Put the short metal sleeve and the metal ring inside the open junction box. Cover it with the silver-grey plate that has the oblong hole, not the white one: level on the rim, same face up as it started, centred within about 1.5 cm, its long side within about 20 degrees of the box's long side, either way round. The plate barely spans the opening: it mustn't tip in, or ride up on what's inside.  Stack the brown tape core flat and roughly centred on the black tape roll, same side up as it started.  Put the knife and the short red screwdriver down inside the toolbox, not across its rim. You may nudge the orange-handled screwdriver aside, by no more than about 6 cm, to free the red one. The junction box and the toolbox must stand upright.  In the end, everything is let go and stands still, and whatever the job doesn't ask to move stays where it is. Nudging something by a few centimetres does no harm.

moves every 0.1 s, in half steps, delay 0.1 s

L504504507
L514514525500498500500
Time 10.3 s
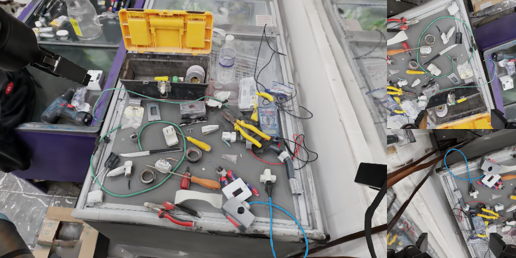C556 R578591285518588545408499539087 L443592344519587545409498542088

L526532553500494500500
L542556586500490500500
L554584620500484500500
L558614650500480500500
L558644671499476498500
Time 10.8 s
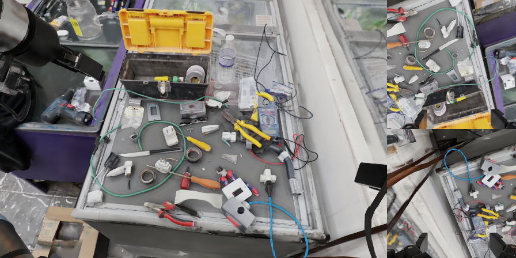C556 R578591285518588545408499539087 L449599355517587546407498537088

L552676685499474498500
L536644644499480498500
L525666643500478500500
L512686640500478500500
L498714644502474499500
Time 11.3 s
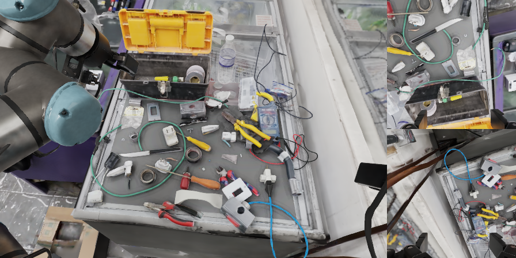C556 R578591285518588545408499539087 L456622379512587548404499526088

L493676612502480499500
L482688603501478498500
L470696590499478498500
L460706583499478498500
L452708572500478500500
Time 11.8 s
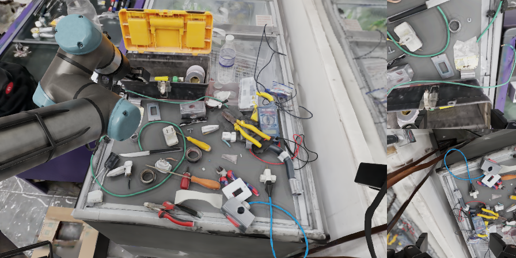C556 R578591285518588545408499539087 L454651397507587549401500515088

L448692557500480500500
L452662541500484500500
L462620526500488500500
L473578514500492500500
L483546507
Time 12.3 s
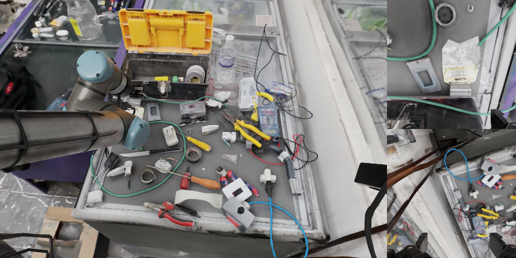C556 R578591285518588545408499539087 L447676404503587550400500506088

L490524503
L494512502
L496506501
hold
hold
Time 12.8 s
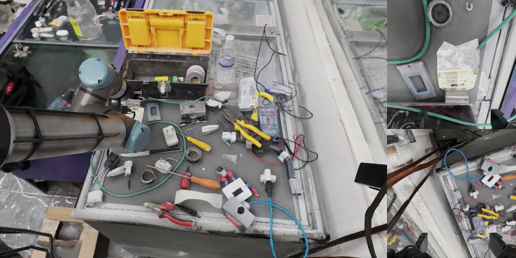C556 R578591285518588545408499539087 L446679404502587550400500505088

L502496499
L502496499
L502496499
L502496499
L502494501
L502496501
hold
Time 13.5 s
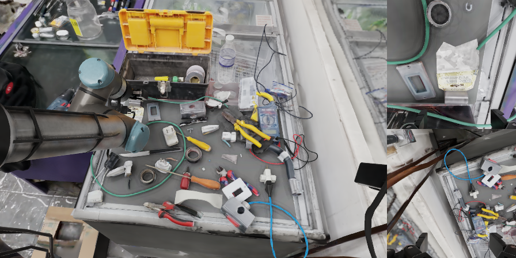C556 R578591285518588545408499539087 L446679404502587550400500505088

hold
hold
hold
hold
L499512504500500500470
L499522511500500500470
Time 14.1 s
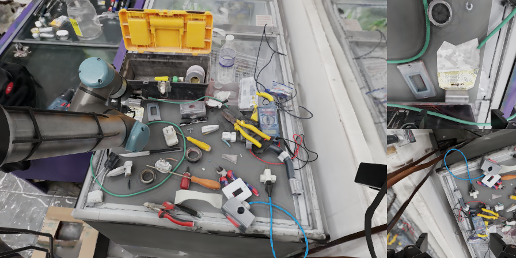C556 R578591285518588545408499539087 L446679404502587550400500505088

L500534515500502500470
L499542517
L497546520500502500484
L497544518
L497540518
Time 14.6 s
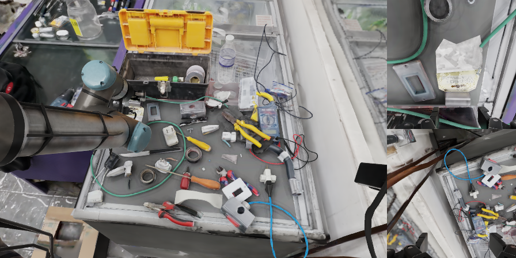C556 R578591285518588545408499539087 L446684407503587550400500506058

L496538516
L498534515
L498534515
L499536517
L499540519
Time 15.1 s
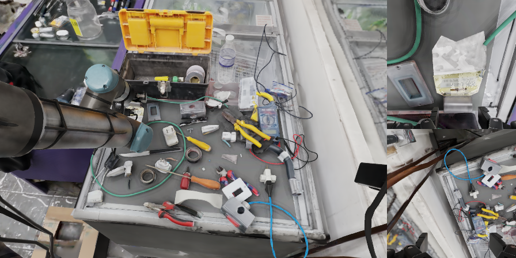C556 R578591285518588545408499539087 L446688409503586550400500506058

L499536519
L499534517
L500530515
L498522509
L497516505
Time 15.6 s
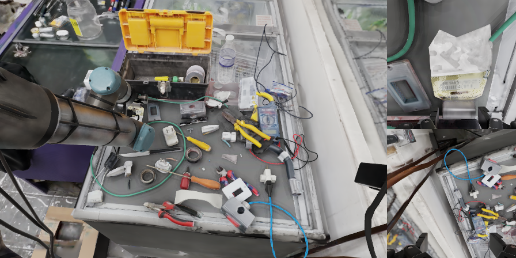C556 R578591285518588545408499539087 L447693412503586550400500506058

L499510502500500500460
L498506501500500500460
L498506501500500500460
L498504501
L498504499498500501460
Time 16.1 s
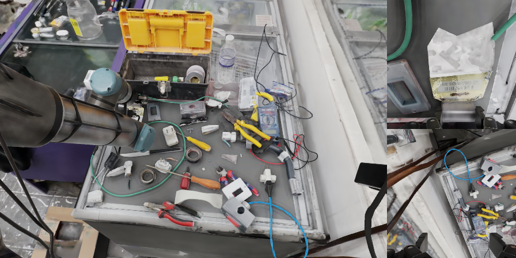C556 R578591285518588545408499539087 L447694413503586550400500506047

L499504498498500501460
L499504496498500501460
L499504496
L499502496
L499502496
L499502496
L500492492
L498482486
L499470482
L498460478
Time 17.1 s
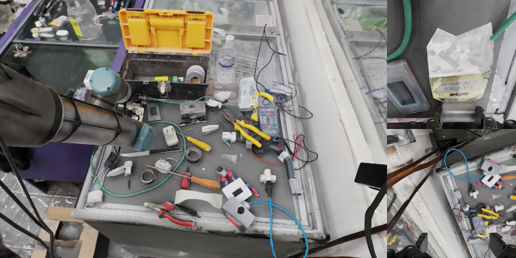C556 R578591285518588545408499539087 L446693412503587550400500506047

L500454477
L499462482
L499462482
L499460482
L499462484
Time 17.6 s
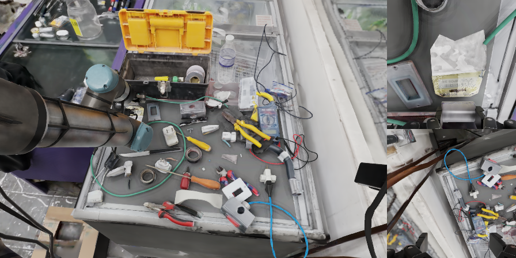C556 R578591285518588545408499539087 L446688409503587550400500507047

L501458481
L501456481
L499460482
L499458482
L499456482
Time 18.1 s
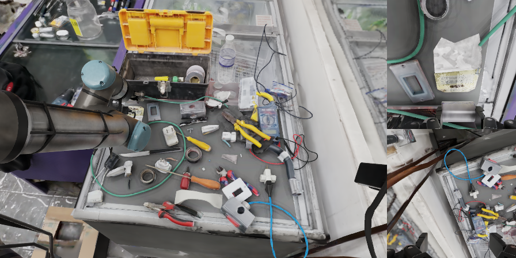C556 R578591285518588545408499539087 L446682407503587550400500507047

L499454482
L500452479
L500452479
L500450479
L499458482
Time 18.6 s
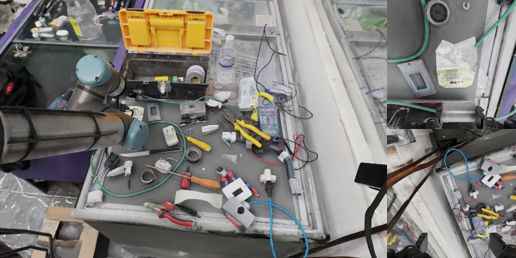C556 R578591285518588545408499539087 L446676404503587550400500507047

L499458482
L499456482
L498454480
L498452480
L498452480
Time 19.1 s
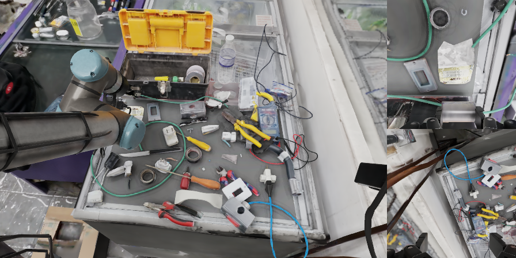C556 R578591285518588545408499539087 L446670401503587550400500507047

L498452480
L499458482
L499458482
L499456482
L498454480
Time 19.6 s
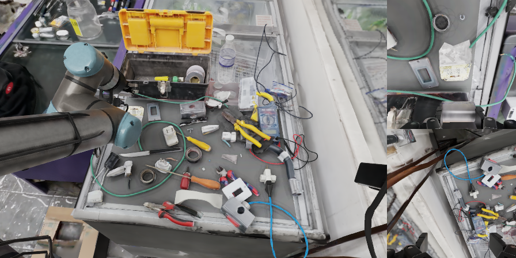C556 R578591285518588545408499539087 L445663399503587550400500507047

L498452480
L500452479
L500450479
L499456482
L500466487
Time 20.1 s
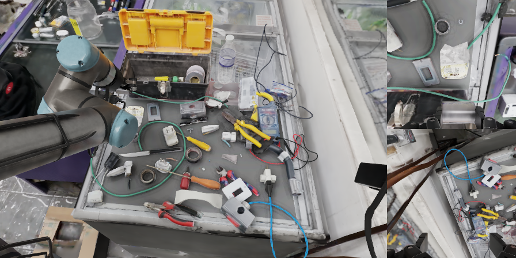C556 R578591285518588545408499539087 L445657396503587549400500507047

L500476492
L501486496
L501490498
L499494498
hold
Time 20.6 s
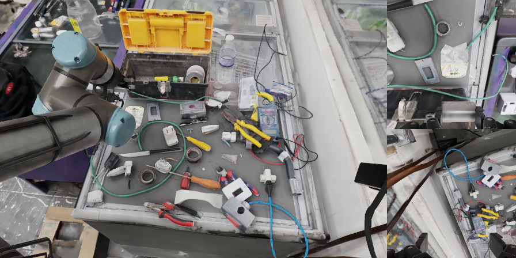C556 R578591285518588545408499539087 L445654395503587550400500506047

hold
hold
L518504505498500499490
L564512519489496497490
L631520535477492494490
L702534543464486492490
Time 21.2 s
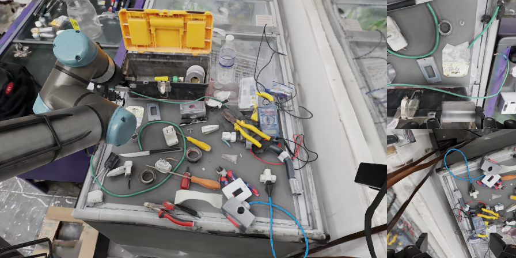C556 R578591285518588545408499539087 L449654396503588548400501506047

L764544540457480494490
L720538527463482496490
L739544511460480499490
L738548493461478503490
L732550482464478504490
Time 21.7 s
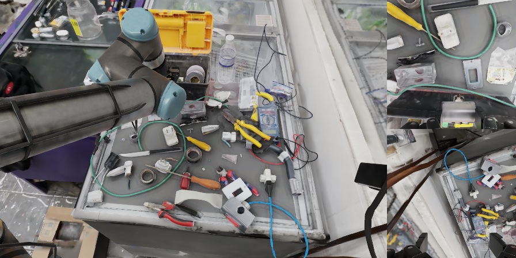C556 R578591285518588545408499539087 L483659401502595530400504496047

L693544477469480507490
L636532479479486506490
L581522485487492504490
L543514491492496502490
L520510496
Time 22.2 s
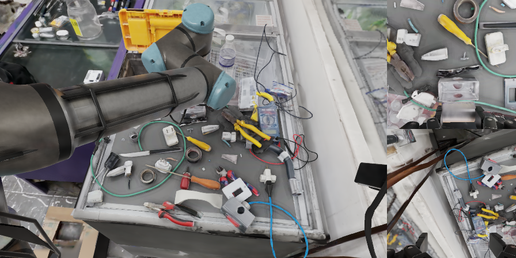C556 R578591285518588545408499539087 L507664398498598518401500487047

L510508497
L504506499
L502506499
hold
hold
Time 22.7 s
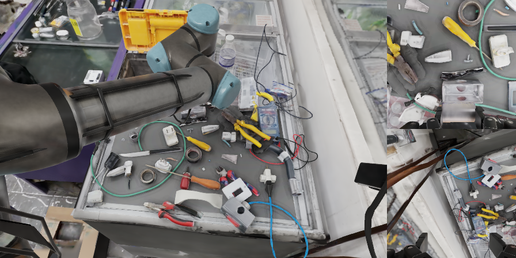C556 R578591285518588545408499539087 L508665398498599517401500487047

hold
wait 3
L499510502
L497522505
L498534507
L496542507
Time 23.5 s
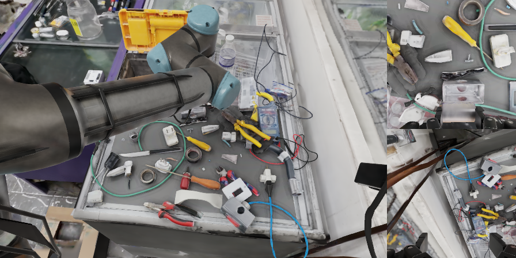C556 R578591285518588545408499539087 L508666399498599517401500487047

L498536507
L498540507
L498542507
L496546507
L496548507
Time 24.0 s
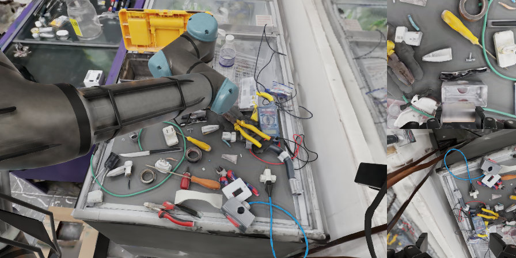C556 R578591285518588545408499539087 L508672400498599517401500487047

L497540505
L497540505
L497540505
L497542505
L497544505
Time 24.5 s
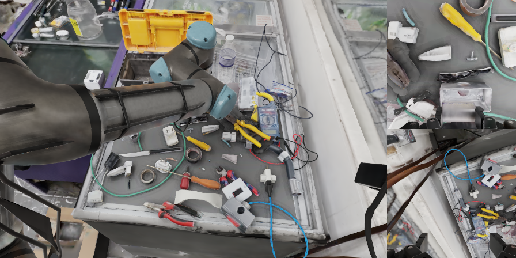C556 R578591285518588545408499539087 L507678401498598517401500487047

L499544502
L498544501
L502542501
L506540500
L506530500
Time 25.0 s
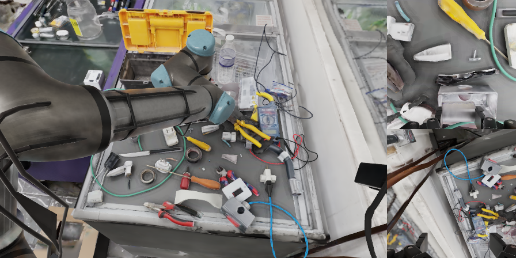C556 R578591285518588545408499539087 L507684401498599517401500487047

L506522498
L506514498500500500514
L503508497500500500510
L501504498500500500510
L501502498500500500510
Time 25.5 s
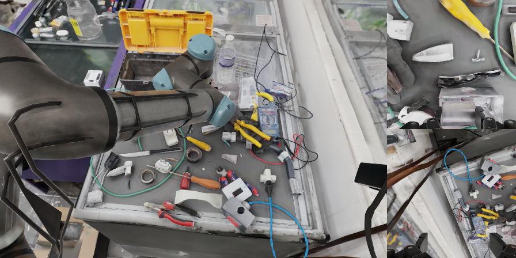C556 R578591285518588545408499539087 L508687401498598517401500487049

L499502498500500500508
hold
hold
hold
hold
